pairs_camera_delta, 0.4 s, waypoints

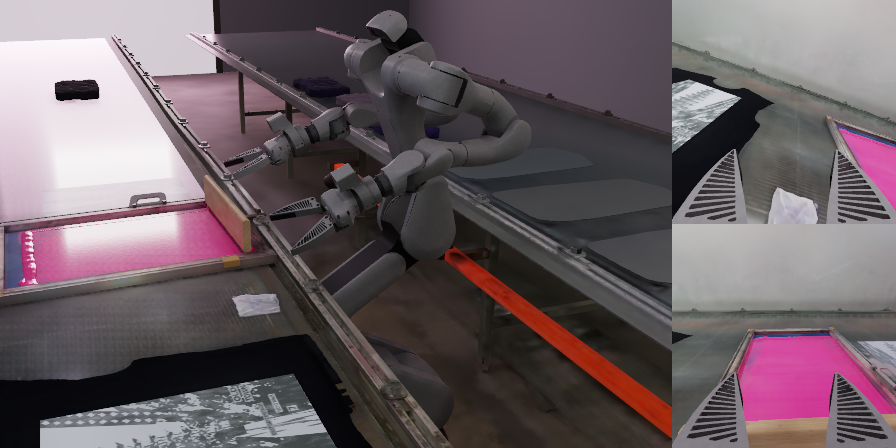R -299 -156 2205, -89 42 -17, -33 -33 89, 119. L -118 21 1752, -89 44 -16, -41 -59 69, 119. Base. Camera 833, 0 -94 -34

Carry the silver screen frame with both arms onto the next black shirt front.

R: position x=+0 y=+0 z=+0 | L: position x=+0 y=+0 z=+0 | base forward=+15 left=-13 turn_left=-0.1
